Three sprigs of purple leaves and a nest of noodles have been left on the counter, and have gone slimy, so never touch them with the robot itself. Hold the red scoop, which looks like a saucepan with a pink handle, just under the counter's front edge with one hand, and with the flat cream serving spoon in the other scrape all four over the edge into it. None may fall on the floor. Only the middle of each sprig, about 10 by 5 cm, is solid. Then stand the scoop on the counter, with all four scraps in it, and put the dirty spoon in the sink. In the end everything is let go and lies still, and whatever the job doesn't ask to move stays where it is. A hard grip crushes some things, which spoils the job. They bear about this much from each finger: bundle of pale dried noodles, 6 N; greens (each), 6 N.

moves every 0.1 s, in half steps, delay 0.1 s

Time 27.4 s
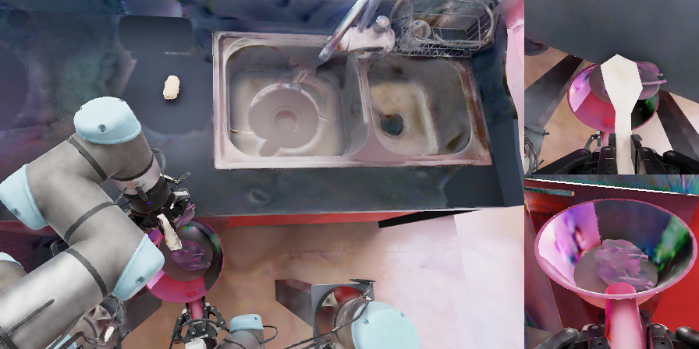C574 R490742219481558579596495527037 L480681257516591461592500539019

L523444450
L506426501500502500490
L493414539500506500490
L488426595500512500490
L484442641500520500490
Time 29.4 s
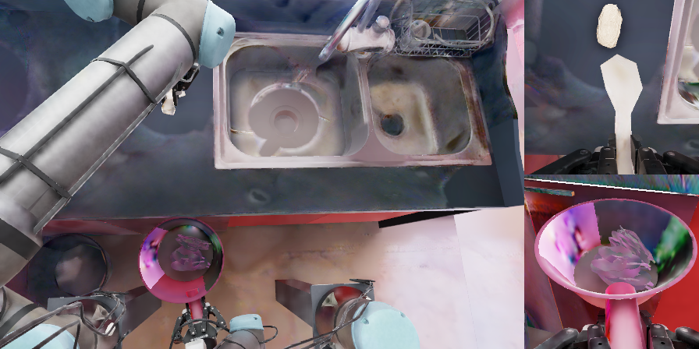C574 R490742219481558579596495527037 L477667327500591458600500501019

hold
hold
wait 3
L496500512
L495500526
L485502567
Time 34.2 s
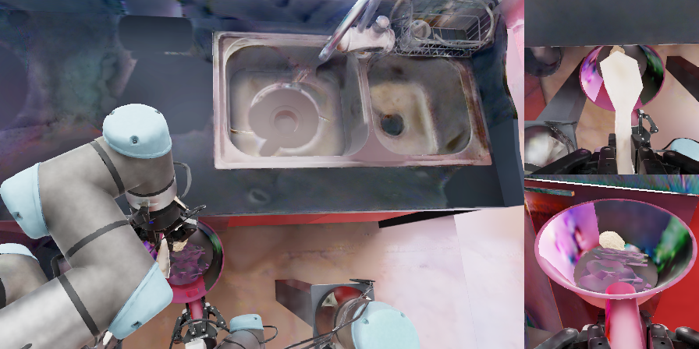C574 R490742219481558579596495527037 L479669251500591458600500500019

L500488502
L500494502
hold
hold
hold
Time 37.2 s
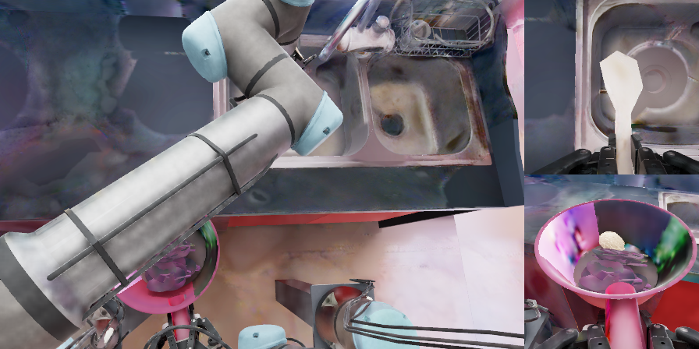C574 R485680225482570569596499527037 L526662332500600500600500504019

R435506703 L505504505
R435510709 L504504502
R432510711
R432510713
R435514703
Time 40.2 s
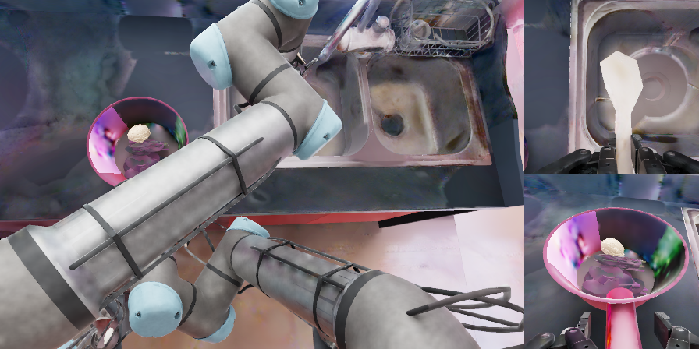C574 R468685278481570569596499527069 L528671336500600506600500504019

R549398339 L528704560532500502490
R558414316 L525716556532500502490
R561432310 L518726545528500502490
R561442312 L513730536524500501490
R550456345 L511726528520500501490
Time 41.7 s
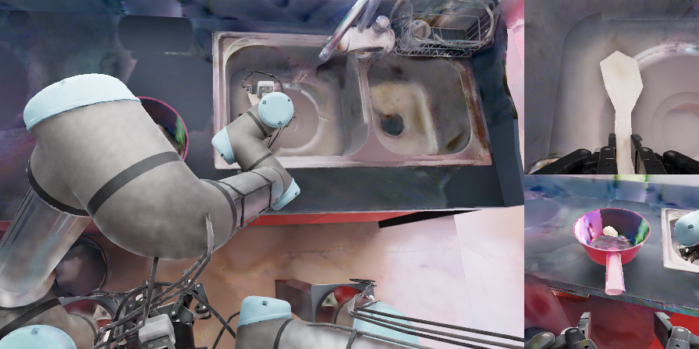C574 R480667237481570569596499527069 L533738348499595531600500504019

L502508500
L502506500
L502504500
hold
hold
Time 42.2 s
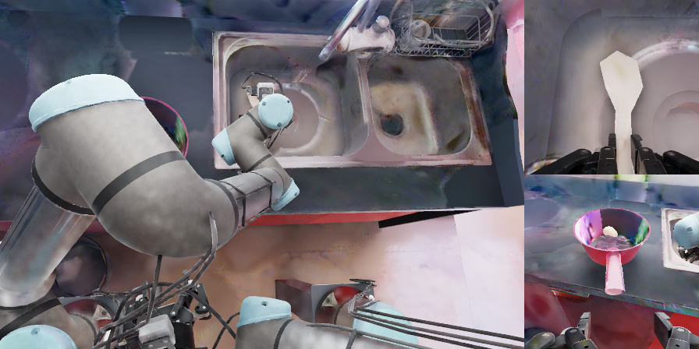C574 R480667237481570569596499527069 L533739348498595531600500504019

hold
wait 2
L500498500500500500531
L500498500500500500531
L500498500500500500531
L498498500500500500531
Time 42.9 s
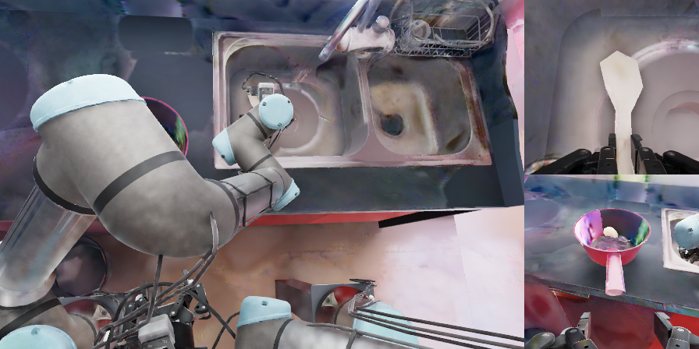C574 R480667237481570569596499527069 L533739348499595531600500504023

L498486500500500500527
L500474500500500500512
L498438498
L496406498
L493366491496500499500
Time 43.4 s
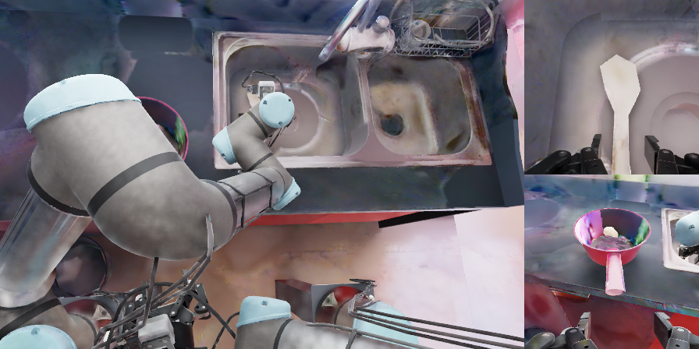C574 R480667237481570569596499527069 L533735348499595531600500504050

L490336487494500499500
L486316480492500499500
L483304476490498499500
L481298473488500498500
L482294471488500498500
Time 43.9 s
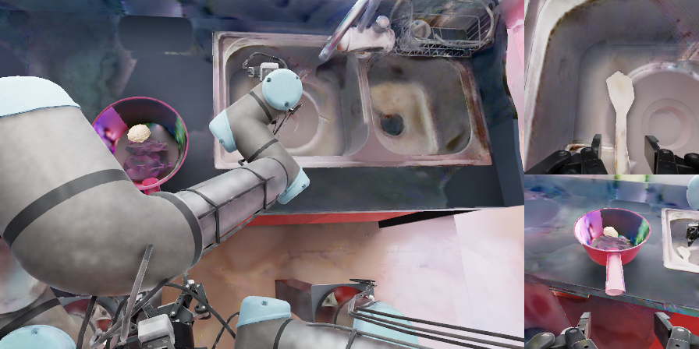C574 R480667237481570569596499527069 L532706345499596527600500504050

L482306471488500498500
L483318474490500499500
L486354480492500499500
L490386485494500499500
L493426489
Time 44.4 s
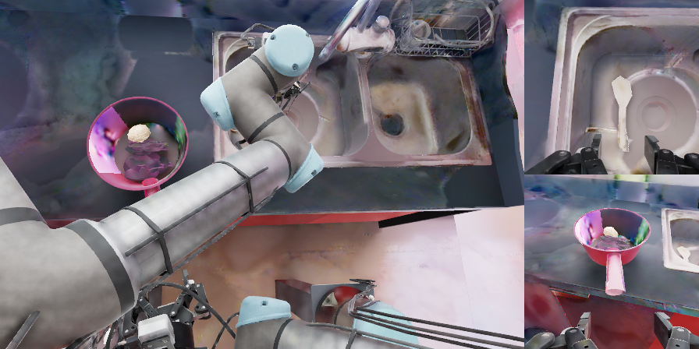C574 R480667237481570569596499527069 L530683341499598522600500504050

L495456493
L496476498
L498488500
L500494500
hold
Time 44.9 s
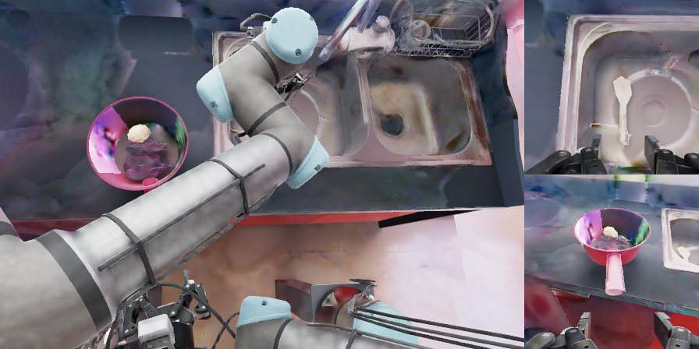C574 R480667237481570569596499527069 L529677341499598521600500504050

hold
hold
hold
hold
hold
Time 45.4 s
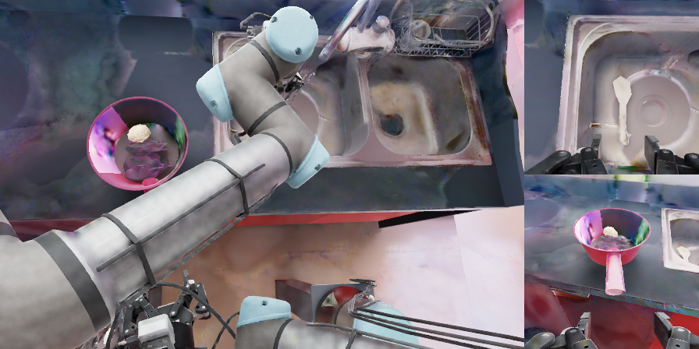C574 R480667237481570569596499527069 L529677341499598521600500504050

hold
hold
hold
hold
hold
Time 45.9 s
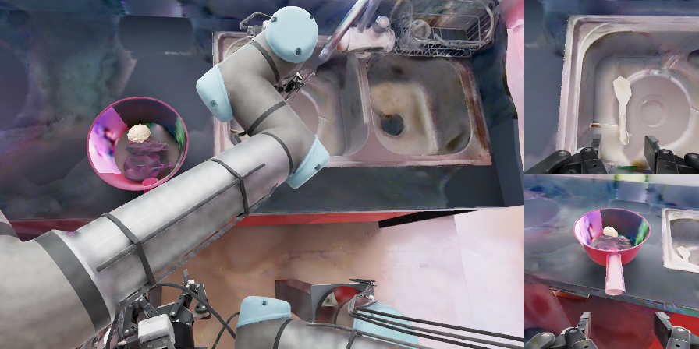C574 R480667237481570569596499527069 L529677341499598521600500504050

hold
hold
hold
hold
hold
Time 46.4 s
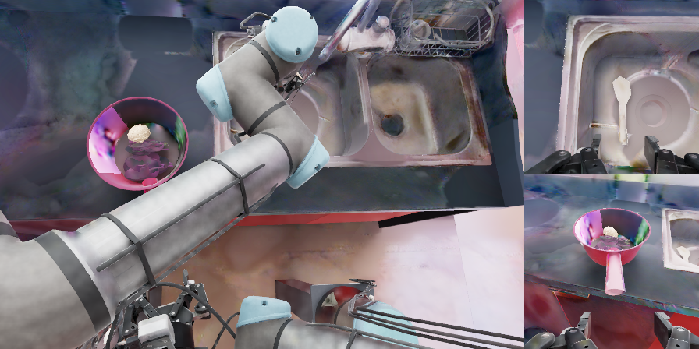C574 R480667237481570569596499527069 L529677341499598521600500504050

done
